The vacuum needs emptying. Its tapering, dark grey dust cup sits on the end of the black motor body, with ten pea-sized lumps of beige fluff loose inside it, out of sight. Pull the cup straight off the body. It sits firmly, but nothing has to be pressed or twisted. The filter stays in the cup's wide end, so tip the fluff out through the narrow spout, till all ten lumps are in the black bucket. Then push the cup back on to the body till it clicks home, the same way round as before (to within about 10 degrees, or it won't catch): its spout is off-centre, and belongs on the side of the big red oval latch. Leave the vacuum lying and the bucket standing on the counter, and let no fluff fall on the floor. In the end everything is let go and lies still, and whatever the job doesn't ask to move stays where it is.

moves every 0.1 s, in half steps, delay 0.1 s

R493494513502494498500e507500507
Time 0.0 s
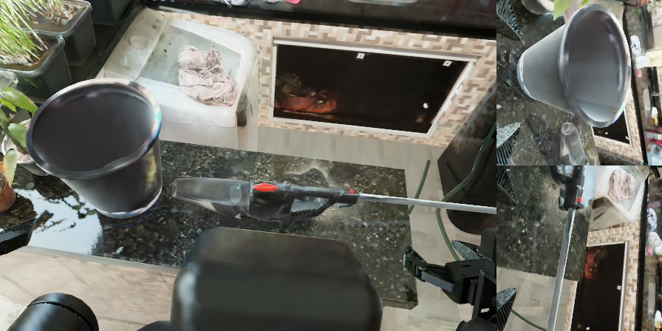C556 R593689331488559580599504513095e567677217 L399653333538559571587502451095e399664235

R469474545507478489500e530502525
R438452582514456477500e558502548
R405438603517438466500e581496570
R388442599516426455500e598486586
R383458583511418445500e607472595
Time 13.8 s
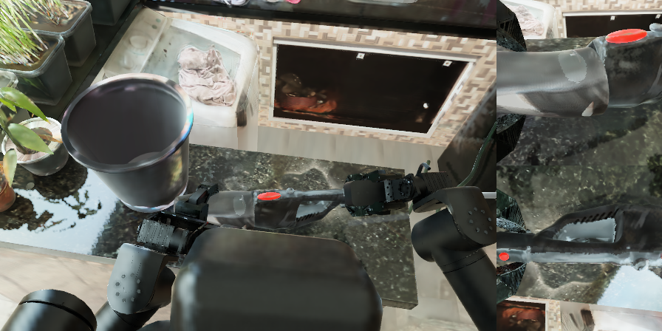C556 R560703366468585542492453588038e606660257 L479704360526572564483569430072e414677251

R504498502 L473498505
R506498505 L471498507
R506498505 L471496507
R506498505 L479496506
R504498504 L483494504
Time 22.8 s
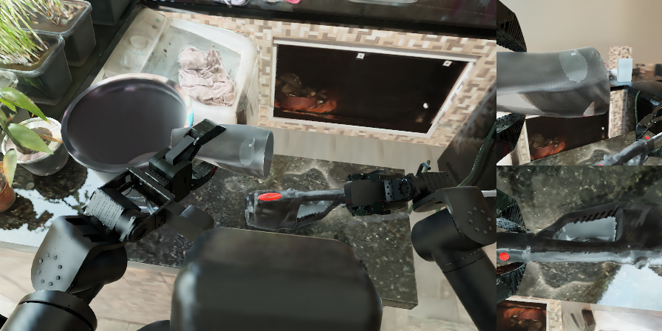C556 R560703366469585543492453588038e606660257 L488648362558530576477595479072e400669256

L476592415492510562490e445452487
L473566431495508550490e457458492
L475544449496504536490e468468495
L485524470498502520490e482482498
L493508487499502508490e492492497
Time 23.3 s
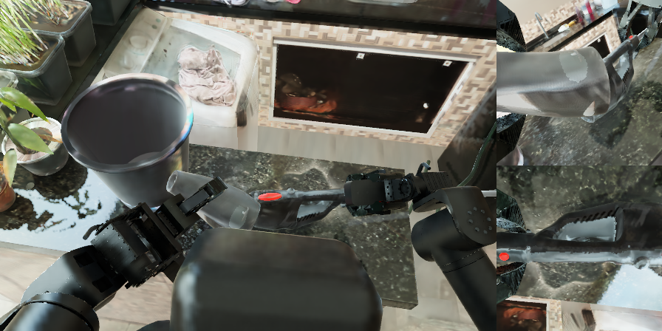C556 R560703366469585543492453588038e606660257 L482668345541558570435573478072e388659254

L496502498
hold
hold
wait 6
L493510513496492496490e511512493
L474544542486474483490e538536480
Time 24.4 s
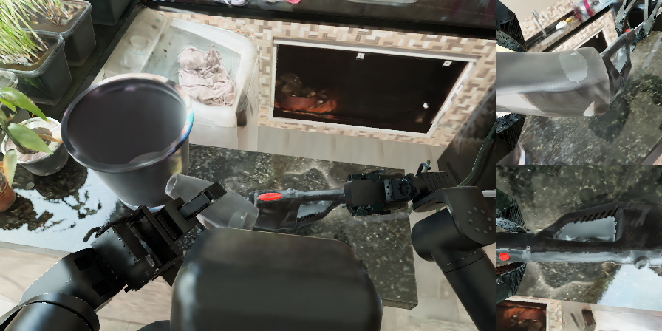C556 R560703366469585543492453588038e606660257 L482668345541559570434572477072e389659253

L455592568473454469490e570562463
L449634569466442462490e597572455
L459654548461442464490e609568457
L480644522465452470490e600552466
L497598508476470480490e568532481
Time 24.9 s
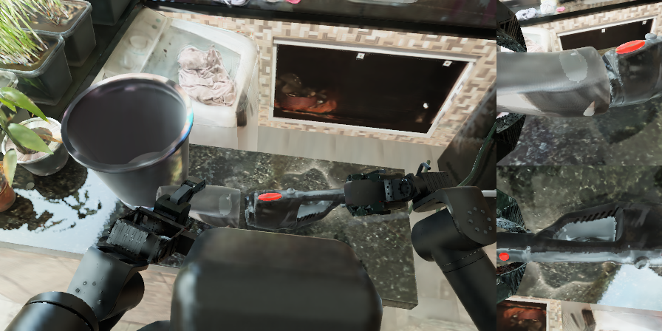C556 R560703366469585543492453588038e606660257 L471695358527568569473574438072e406672244

L506542501491490491490e531512493
L504508500
hold
hold
hold
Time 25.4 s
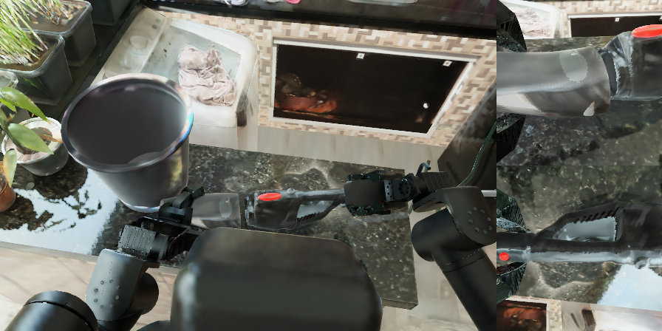C556 R560703366469585543492453588038e606660257 L471703359525571566483571431072e415676242

hold
L514500501498498500490
L526502503
L534500503500498502490
L530502501
L526500501
R498500498 L520502502e502504518
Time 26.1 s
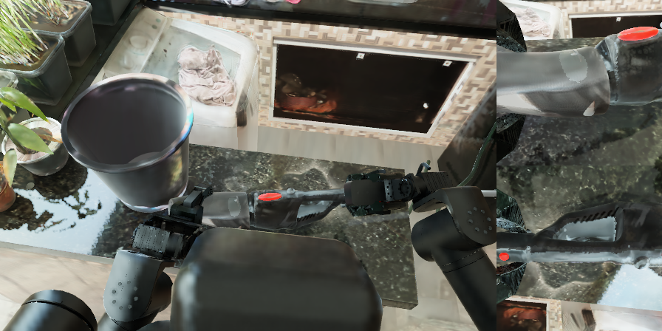C556 R560703366469585543492453588038e605660257 L477703359523571566483570431072e419678245

R494500497 L518502502e500504522
R492500497 L520502502
R488502497 L522502500
R486502495 L524502498
R482502494 L526502497e502502518
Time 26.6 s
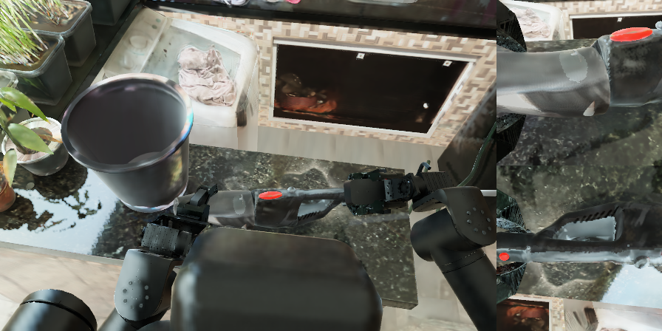C556 R561703367470585544493452588038e605660257 L478704360522571567484570431072e420679247

R479504492 L526502497e498502520
R477504492 L526502497
R477502490498494504490 L520500496
R477504490498494504490 L517500494
R479504490498494504490 L513500493
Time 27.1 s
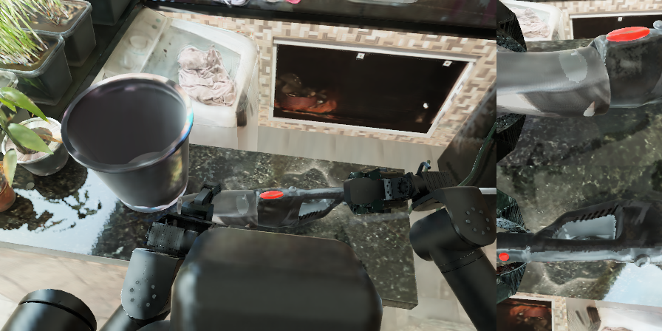C556 R561703367471585544494452588038e605660257 L480704361521571567484570431072e420679250

R481504490498494504490 L511500493e487496509
R481504490498494502490 L509500493e485496509
R485504490 L507500493
R487504491 L507498493
R489506491 L505498494
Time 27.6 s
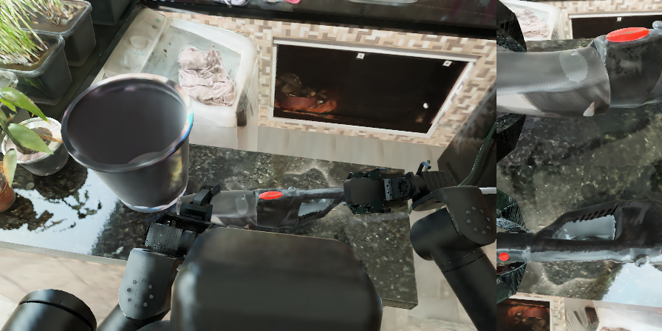C556 R561703367470585544493452588038e605660257 L480704361522571567484570431072e418678250

R489506491 L505500494
R491506493 L502500496
R493506493 L502500496
R495506493 L500500496
R497506494 L500500496
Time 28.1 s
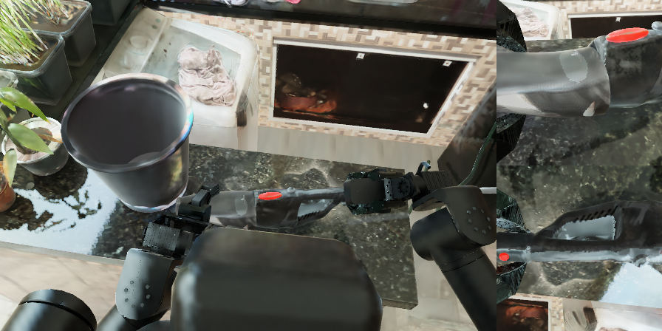C556 R560703367469585544493452588038e605660257 L479704360523571566484570430072e417678250

R499506494 L498498496
R501506494 L498500496
R502506496 L496500498
R502506496
R502504496
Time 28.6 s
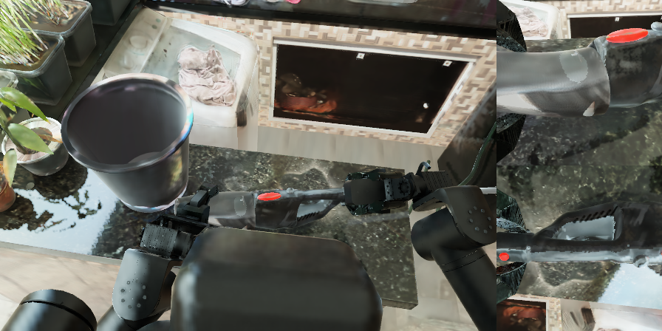C556 R560703367468584543492452588038e605660257 L479704360524571566484570430072e416677249

R502504496
R502504496
R502504496
R502504496
R502504496
R502504498
R502504498
R502504498
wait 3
R502502498500500500540 L500500500498498500523
R502502498500500500540 L500500500498498500523
R500500500500502502539 L502500500500500500520
R496496502500502502522 L502500498500500500511
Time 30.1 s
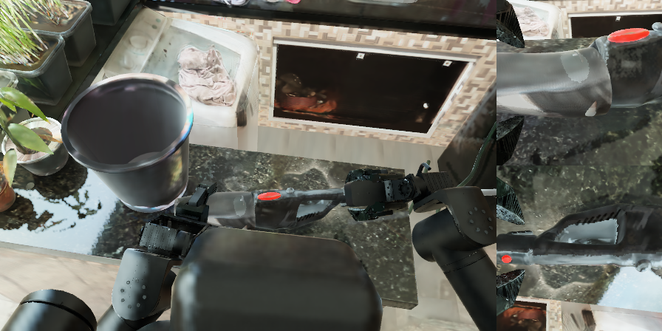C556 R561703366469585543492453588072e606660257 L478703360523571566484570430091e416677249

R496498502500500502508
R494498501
R498498502
hold
hold
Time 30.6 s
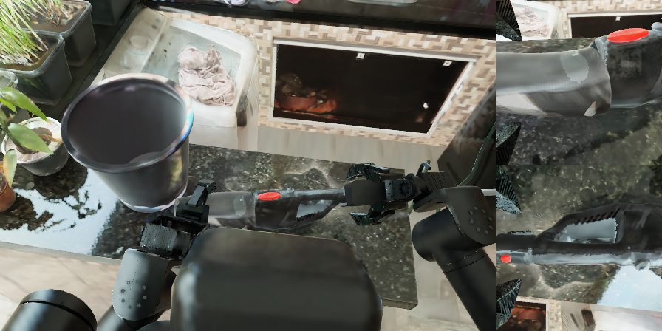C556 R560703366468585542492453588080e607659256 L478704360523572566484570430094e415677248

R507478491 L496482483
R516456479 L489464467
R530428465 L481442446
R537414455 L474428433
R527444473 L484452458
R513484491 L495484487
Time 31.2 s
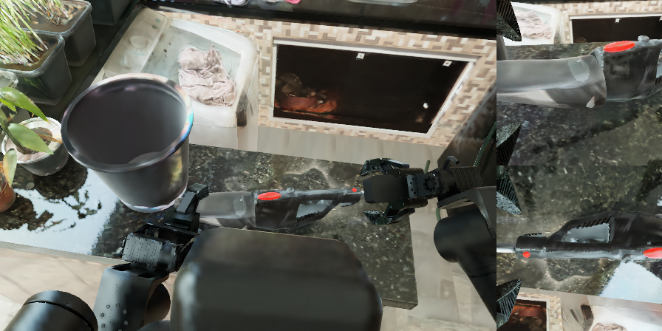C556 R565689360468584543492453588080e611656253 L475692349523572566484570430094e412675244

R501504494
R500502496
R500502496
R500502496
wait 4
L491478491499508494500
L484456482497514490500
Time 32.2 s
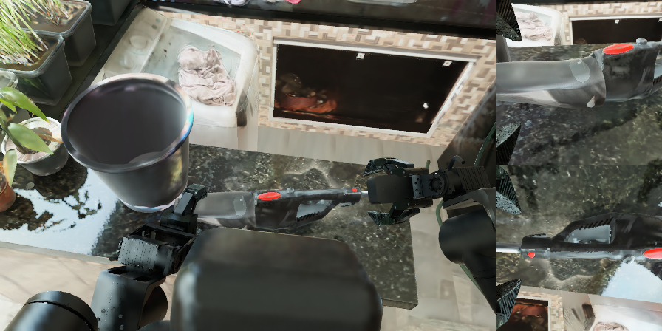C556 R566688359468585543492453588080e612655252 L475691347525572565484569430094e410673243

L466424483497520488500
L460408482494524483500
L443394502493520487500
L438396516491516491500e475486546
L436398540489512493500e485496587
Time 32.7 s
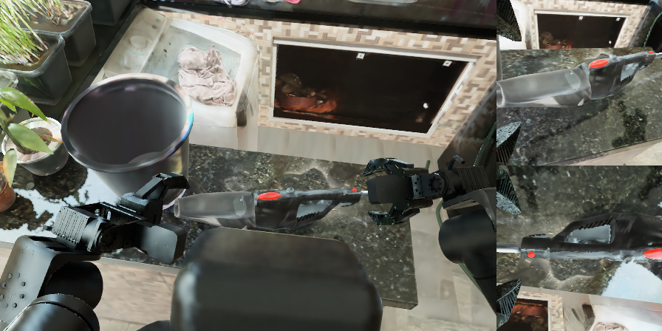C556 R566688359468585543492453588080e612655252 L467670341548574547477563426094e391661251

L438402556487510493500
L439408570482508496500
L442414579480506498500
L448420583476506502500e437370612
L450428581472506503500e438340598
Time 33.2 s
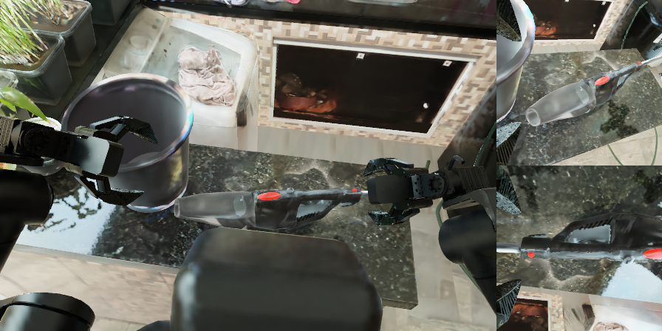C556 R566688359468585543492453588080e612655252 L455652353555579528472549417094e385652274

L449444571475500508500
L462456557481500506500
L483474528490500503500e499450534
L497486514e495470508
L498498504
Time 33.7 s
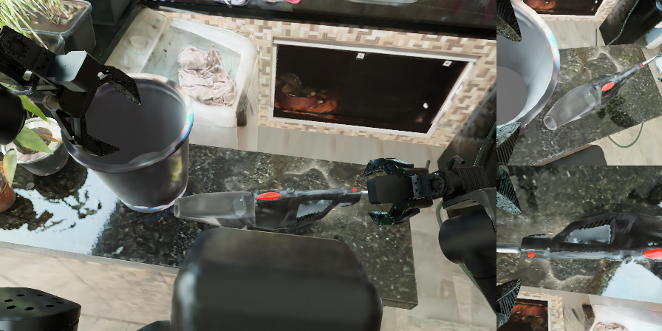C556 R566688359468585543492453588080e612655252 L446642366552584513469533411094e378627289

hold
hold
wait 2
L476510518489482491500e493490491
L410530553463438472500e480470474
L340552575445402464500e472452461
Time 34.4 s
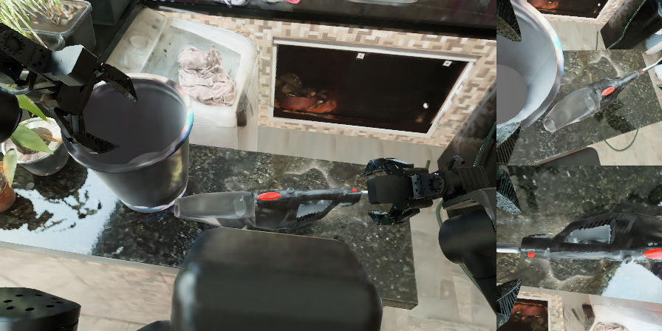C556 R566688359468585543492453588080e612655252 L443643369556582513482528406094e377625288

L341550559454414475500e477454468
L417528524479460492500e489476485
L480510504496492500500
hold
hold
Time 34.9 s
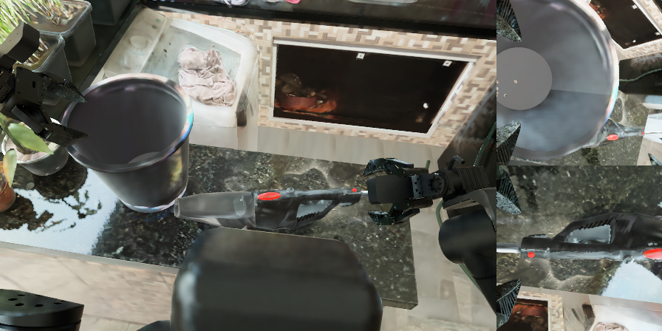C556 R566688359468585543492453588080e612655252 L420650378560577521528504404094e373618283

hold
hold
L494498497500498502500e498494496
L477496490497494506500e493478487
L456492480495490514500e486454477
L442486472492486523500e487428471
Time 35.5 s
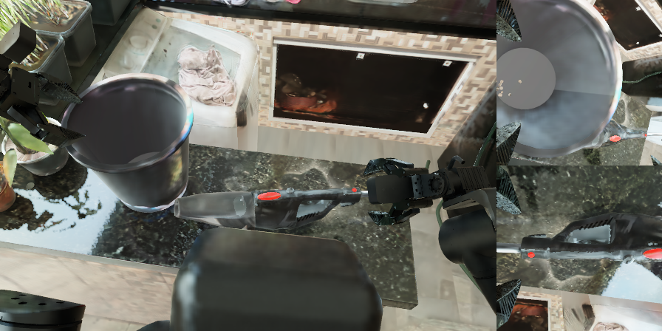C556 R566688359468585543492453588080e612655252 L416649376556580522531504405094e373611281

L445482466491488533500e493404473
L457476464488492541500e504390484
L485480464486496545500e520376504
L515488469483504549500e542370526
L545502472481514548500e562376548
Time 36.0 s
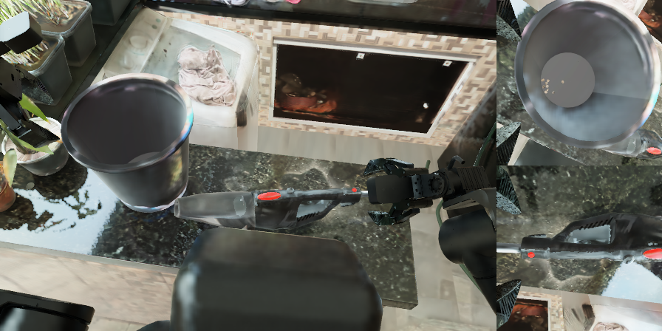C556 R566688359468585543492453588080e612655252 L409643368524596516536506407094e377586280

L573520471479520548500e579390570
L592540465477526546500e592412585
L602556460476532542500e599438592
L597564455476532536500e598462588
L585564452479528528500e587482577
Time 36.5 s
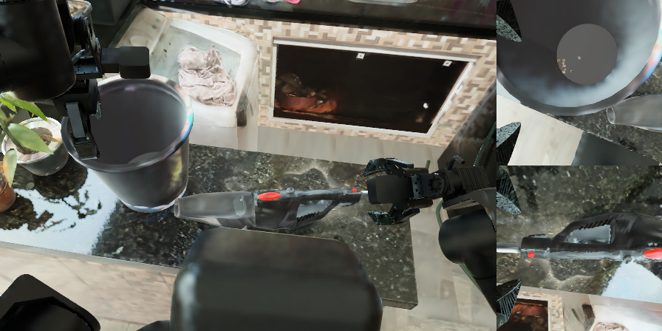C556 R566688359468585543492453588080e612655252 L430652360488599497513499401094e395565296

L566552458484522519500e567494557
L541534472489514511500e541500534
L515514487496506504500e517502514
L502504496
hold
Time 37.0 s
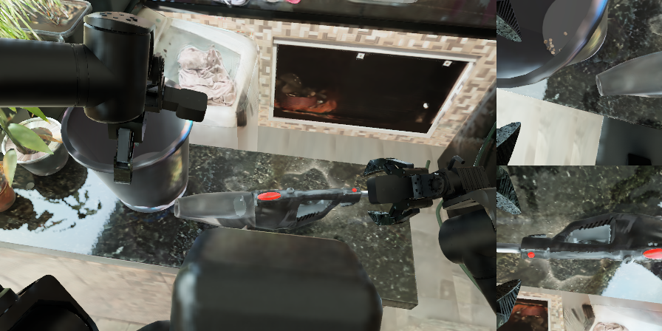C556 R566688359468585543492453588080e612655252 L440659354478597491503492400094e407563306

hold
hold
hold
hold
hold
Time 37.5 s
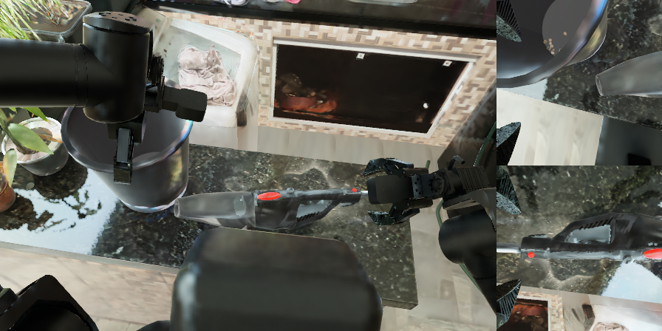C556 R566688359468585543492453588080e612655252 L439659354478597491503492400094e407563306

hold
hold
hold
hold
hold
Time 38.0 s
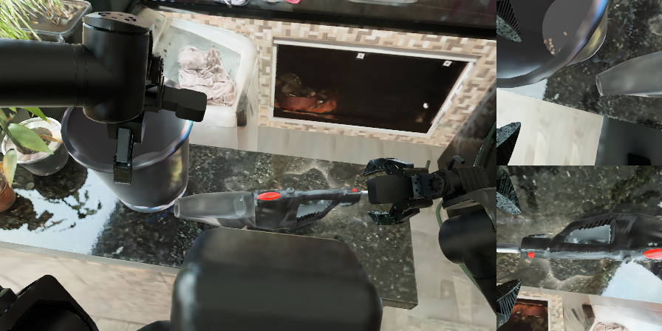C556 R566688359468585543492453588080e612655252 L439659354478597491503492400094e406563306

hold
hold
hold
hold
hold
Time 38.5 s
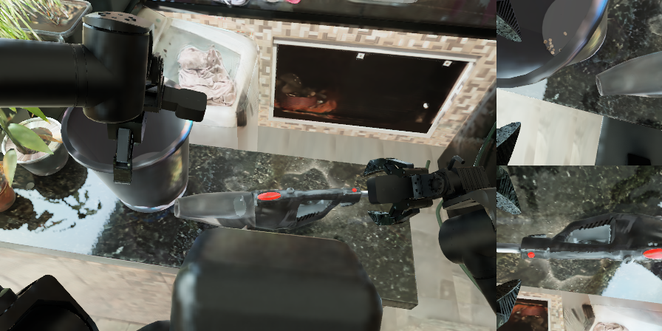C556 R566688359468585543492453588080e612655252 L439659354478597491503492400094e406563306

done
